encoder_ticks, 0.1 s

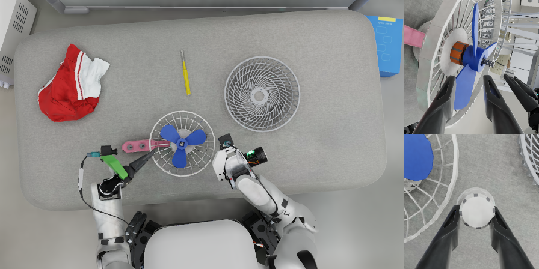R joints -20 -25 35 -25 17 -27 74, 273 -90 115, 58 15 -80, 28 -96 3, 21. L joints -8 16 1 0 -88 10 58, 273 122 100, 51 -77 -38, 21 -32 92, 22. Camera 259 -16 1167, 5 -1 -100, -12 -99 1
1821,1766,2445,1760,2238,1739,2886,21,1959,2233,2057,2053,1049,2163,2707,22

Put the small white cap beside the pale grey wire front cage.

1877,1782,2408,1867,2257,1808,2756,10,1947,2281,2046,2146,1030,2021,2778,28
